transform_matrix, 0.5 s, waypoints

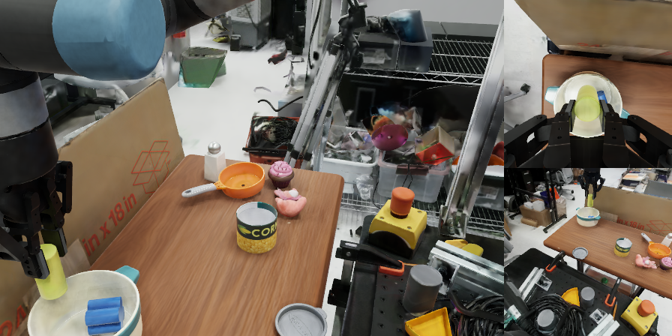R 648 193 141, 0 0 -100, 19 -98 0, 28. Camera 305 454 461, 31 -81 -50, -93 -36 0
matrix: 0.982 0.189 -0.002 0.648 0.189 -0.982 -0.001 0.193 -0.002 0.000 -1.000 0.141; gripper: 0.028

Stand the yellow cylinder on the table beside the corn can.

matrix: 0.929 0.369 0.003 0.542 0.369 -0.929 -0.001 0.051 0.003 0.002 -1.000 0.127; gripper: 0.000
